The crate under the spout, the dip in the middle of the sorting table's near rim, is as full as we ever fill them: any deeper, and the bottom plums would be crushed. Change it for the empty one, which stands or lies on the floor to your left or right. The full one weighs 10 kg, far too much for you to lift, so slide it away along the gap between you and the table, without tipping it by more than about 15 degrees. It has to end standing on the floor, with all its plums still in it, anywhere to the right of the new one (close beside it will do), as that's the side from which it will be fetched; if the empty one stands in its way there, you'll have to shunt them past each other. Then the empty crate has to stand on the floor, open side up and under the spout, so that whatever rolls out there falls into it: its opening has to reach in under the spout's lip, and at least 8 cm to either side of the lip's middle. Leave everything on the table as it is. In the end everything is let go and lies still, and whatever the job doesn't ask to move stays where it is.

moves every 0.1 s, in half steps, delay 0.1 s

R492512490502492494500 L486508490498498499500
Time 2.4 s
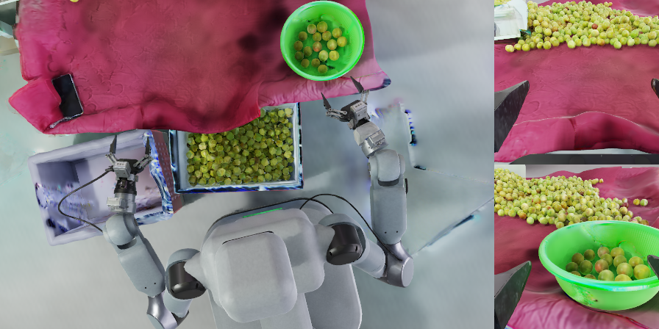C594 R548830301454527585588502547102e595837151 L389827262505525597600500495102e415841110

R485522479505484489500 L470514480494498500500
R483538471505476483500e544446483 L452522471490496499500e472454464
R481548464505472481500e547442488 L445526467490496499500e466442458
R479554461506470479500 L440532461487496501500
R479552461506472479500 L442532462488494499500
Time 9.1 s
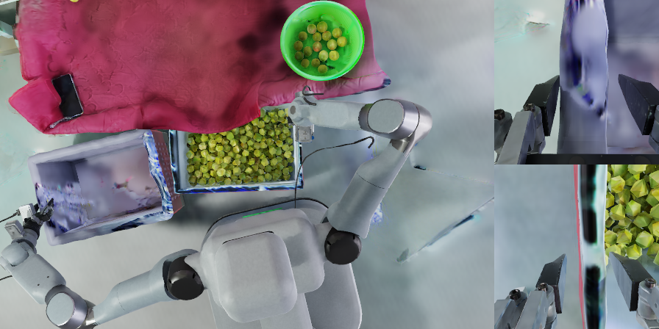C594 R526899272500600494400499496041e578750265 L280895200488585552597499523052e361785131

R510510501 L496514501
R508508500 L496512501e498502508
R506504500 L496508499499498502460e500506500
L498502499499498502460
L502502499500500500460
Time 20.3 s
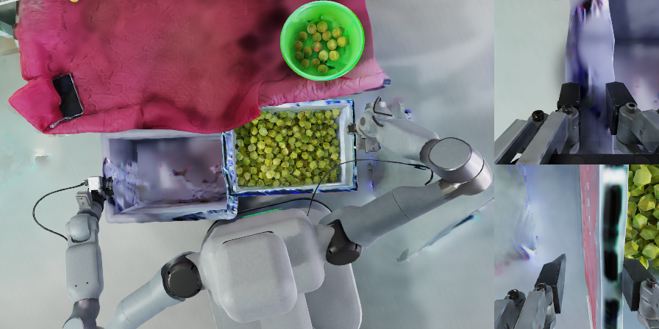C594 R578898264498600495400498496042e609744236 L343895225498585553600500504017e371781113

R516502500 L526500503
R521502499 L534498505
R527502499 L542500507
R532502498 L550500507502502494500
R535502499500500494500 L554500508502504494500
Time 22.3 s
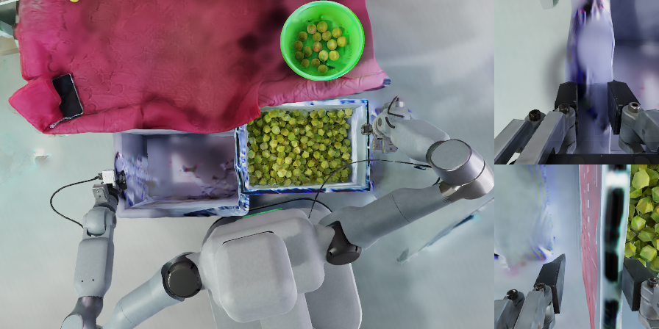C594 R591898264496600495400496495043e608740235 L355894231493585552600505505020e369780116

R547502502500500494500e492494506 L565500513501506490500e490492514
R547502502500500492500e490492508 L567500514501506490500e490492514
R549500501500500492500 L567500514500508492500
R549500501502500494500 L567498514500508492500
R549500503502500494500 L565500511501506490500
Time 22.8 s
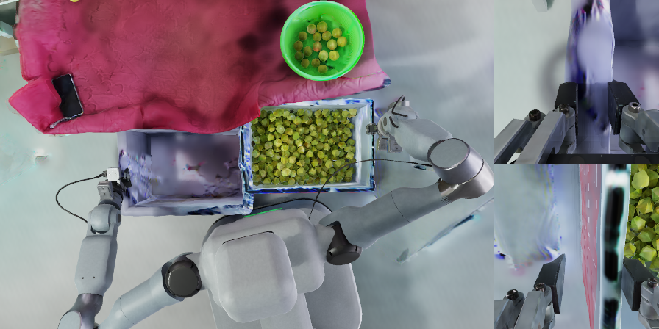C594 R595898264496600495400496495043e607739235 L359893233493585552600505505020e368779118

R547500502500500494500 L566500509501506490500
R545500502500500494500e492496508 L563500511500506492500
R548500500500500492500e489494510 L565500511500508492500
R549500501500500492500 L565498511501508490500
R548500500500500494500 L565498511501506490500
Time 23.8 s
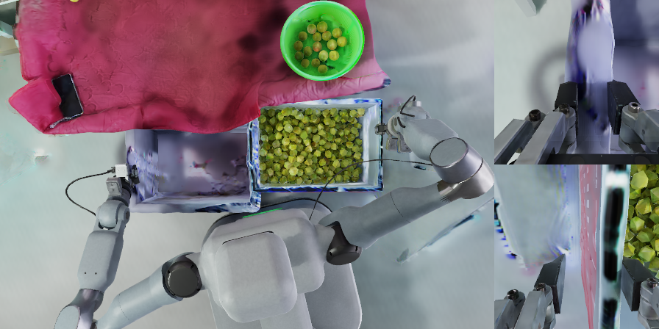C594 R603898264496600495400496496043e607738235 L366894236494585552600505504020e366779121

L497502495
hold
hold
hold
R508502500499502496500 L509502498499502496500
R513502499500506492500 L519504499500502492500
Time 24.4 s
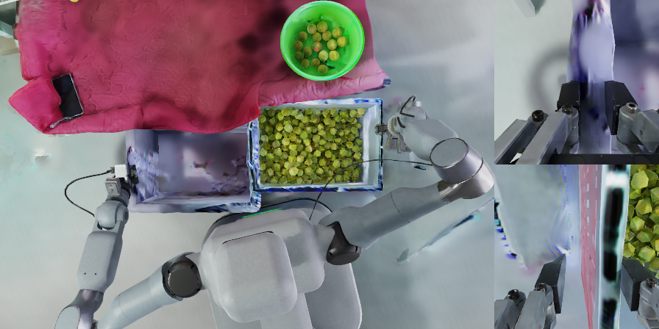C594 R603898264496600495400496496042e607738235 L366893236495585553600504503018e366779121

R516502500500504494500 L527504501500502494500
R521502499 L535502501
R525502500 L545500502
R531502500 L553500504500504494500
R533500500 L557500505500506492500
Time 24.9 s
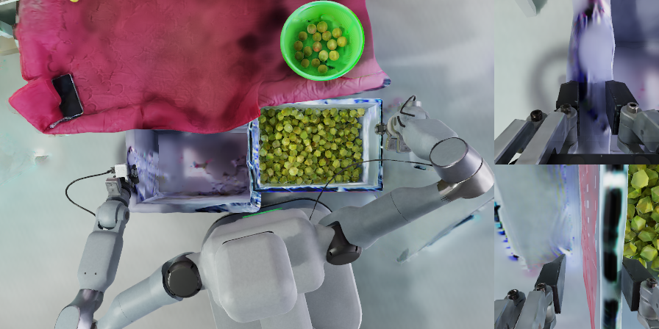C594 R603898264496600494400496498043e607739236 L366893236494585553600504505019e366779121

R537500500502500492500 L558500507500506492500
R543500501500500492500e492496508 L564500509501508490500
R545500502500500494500e491498510 L566500507499508489500
R545500502500500494500 L566500507499508489500
R545500502500500492500 L568500510500508492500
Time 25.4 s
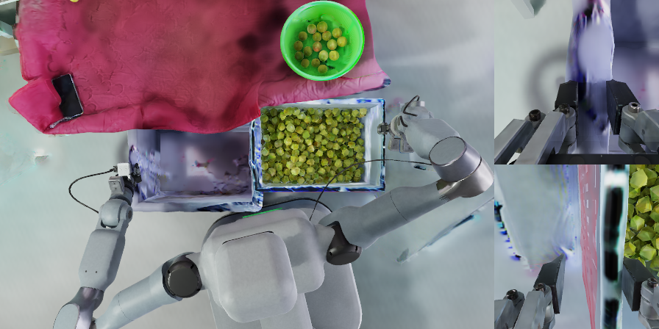C594 R605898264496600495400496498044e606738236 L369893237494585553600505504020e365779123

R543500501500500492500 L566500509500506492500
R543500501500500494500 L566498509501506490500
R545500502500500494500 L566498507499508489500
R545500502500500494500 L566498507499508489500
R543500503502500494500 L566498507500508492500
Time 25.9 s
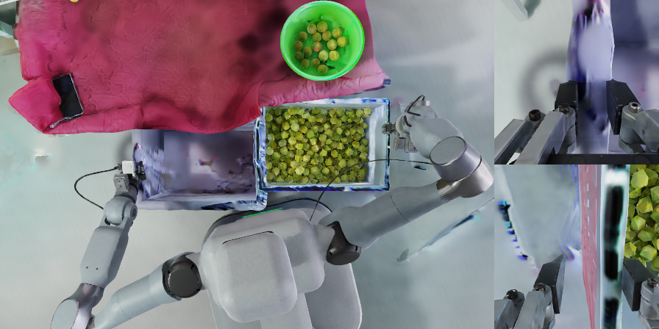C594 R610898264496600494400496498043e606739236 L373893239494585553600505504020e363779125

R543498503502500494500 L564498509500508492500
R543498503500500492500e494498507 L564498509501508490500
R543498503500500492500e494500509 L564498509501508490500
R543500503500500494500 L564498507500506492500
R543500503 L564498507498506491500
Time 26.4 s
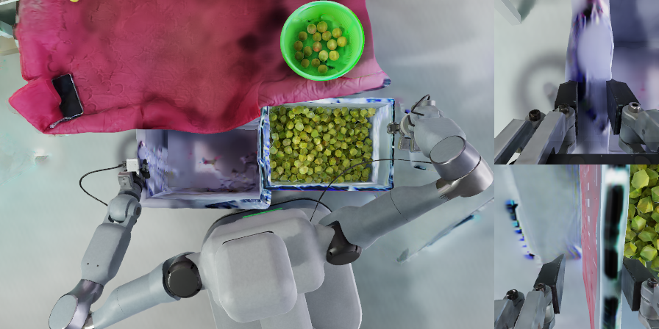C594 R614898265496600494400496499043e606739236 L377893241494585553600505503020e362779128

R545498504502500494500 L566498507499508489500
R545498504502500492500 L566498507501508490500
R543498503500500492500 L565496505500508492500
R541498503500498494500 L563496504498508491500
R541498503 L563498504498508491500
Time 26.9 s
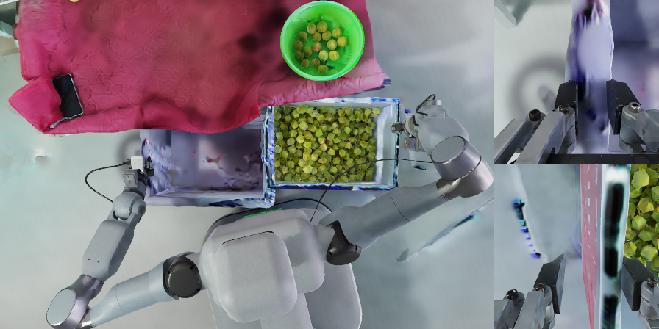C594 R618898265497600495400497498043e607739236 L381893243495585553600505502021e360779132

R541500503 L562496506500508492500
R541500503500500494500 L563496504500506492500
R541498503500500494500e493502511 L563496504501506490500
R541498503502500494500e493500511 L563496504501508490500
R539498500502500494500 L562496502500508492500
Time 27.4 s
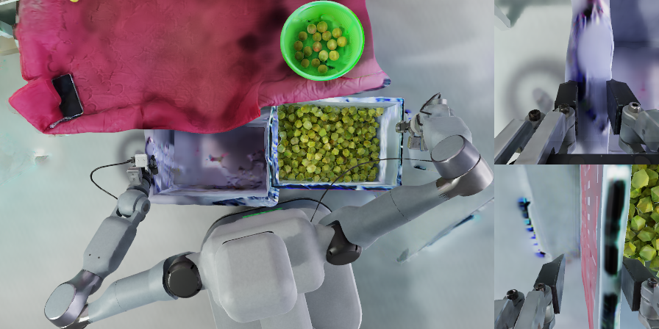C594 R622898265496600494400496498043e607740237 L385893245495585553600505502021e359779136

R527498501500500494500 L544498499500506492500
R516500502500500494500 L530500498498506491500
R510500503 L522502495498506491500
R508500502 L518500496500504494500
R504500501 L513502497500504494500
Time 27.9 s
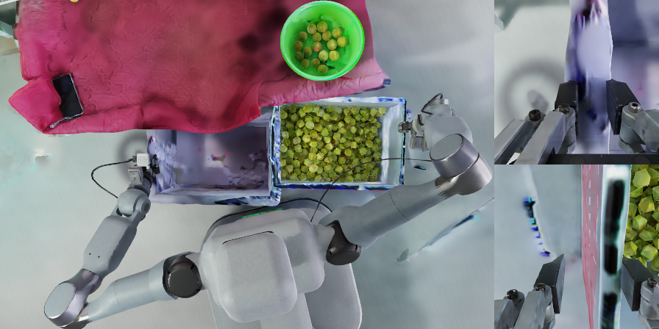C594 R623897265498600495400498498043e606740237 L386893245498585553600503500020e359779136

R499502502 L507502496
R497502503 L501504496
R495502503 L499504496
R495500503 L499504496
R495500503 L499502496
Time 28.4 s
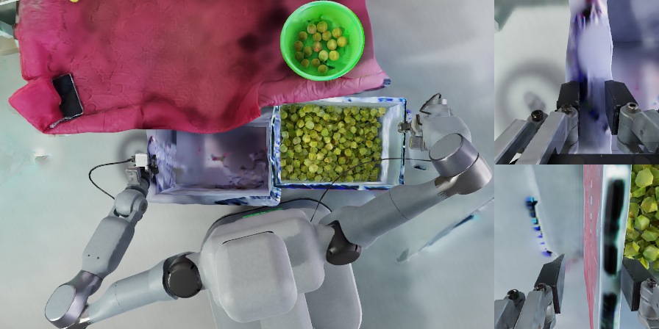C594 R623898266499600495400499498043e606740238 L386893245501584554600500498018e359779135

R495500503 L499502496
R495500503 L501504496
R495500503 L501504496
R495500503 L499502496
R498500501 L501502496
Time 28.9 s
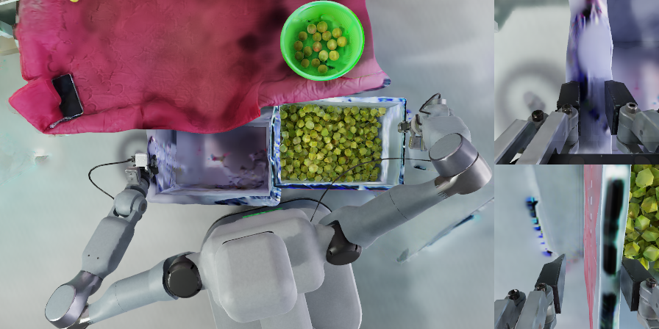C594 R623898266500600495400500498042e606739238 L386893245501585553600500498018e360779135

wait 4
R487496501 L497502497500500500533
R479492501 L495500497500500500533
R482472499 L492476500499498502524
R490454499 L491452504501498502507
R501444498500500500514 L491432512504500501505
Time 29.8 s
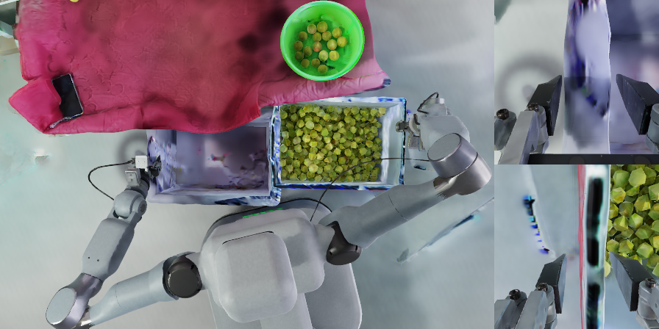C594 R621894266500600495400500498041e604736237 L387892243502586551600499498049e361779131

R502442494 L488430507
R506442491498502499510 L481430503505500503510
R510444492 L476434496505500503509
R513444491499500502515e467460493 L472440488504498501516
R515444491499500502515e464462495 L466440487504498501512e526480457
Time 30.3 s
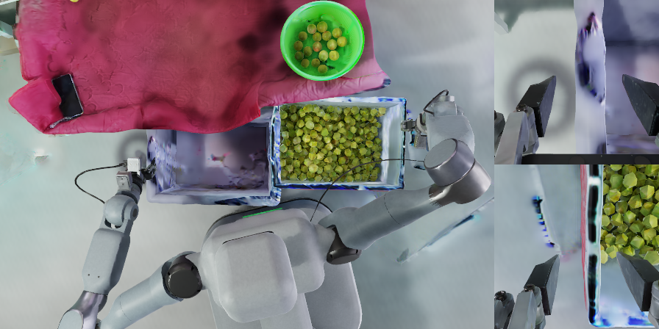C594 R622879266500600495400499498056e597725234 L384877241502586552600499497061e367781119

R521448491499500498522 L467444485503498503517e524470465
R517452492498500499515 L467450483501500504512
R508472494500500500509 L480472490501500502507
R505492497 L485486502
R499500496 L493496504
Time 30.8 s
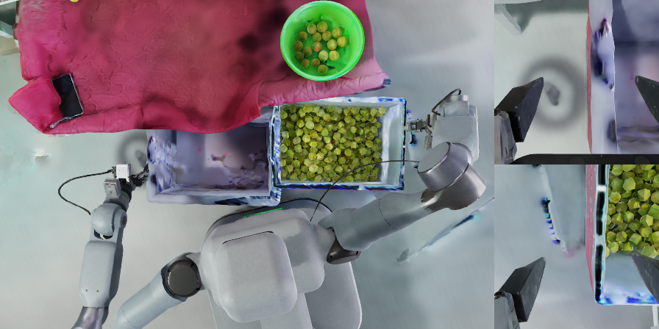C594 R626869265500600495400500498080e592718232 L379867237502585552600499497080e373778111

R499500496 L493496504
L491496504
L491496504
L493496504
L495498503
hold
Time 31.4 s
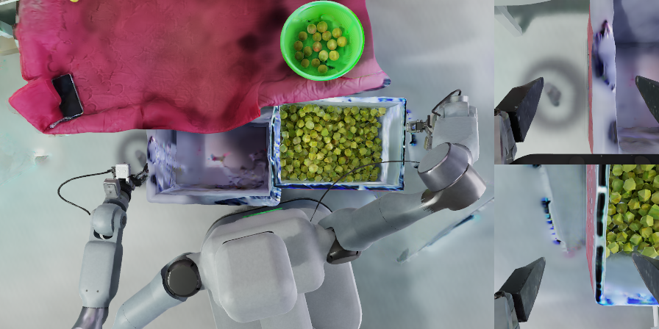C594 R626869265500600495400500498080e592718232 L379867237501585553600500497080e373778110

hold
hold
hold
hold
hold
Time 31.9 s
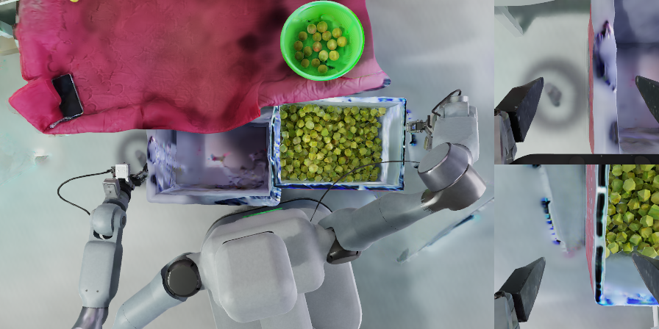C594 R626869265500600495400500498080e592718232 L379867237501585553600500498080e373778110

hold
hold
hold
hold
hold
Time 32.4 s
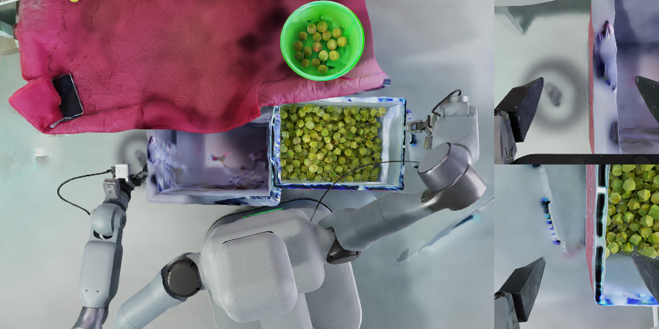C594 R626869265500600495400500498080e592718232 L379867237501585553600500498080e373778110

hold
hold
hold
hold
hold
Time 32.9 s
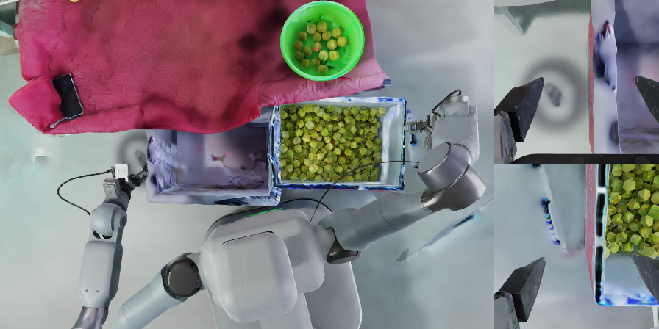C594 R626869265500600495400500498080e592718232 L379867237501585553600500498080e373778110

done
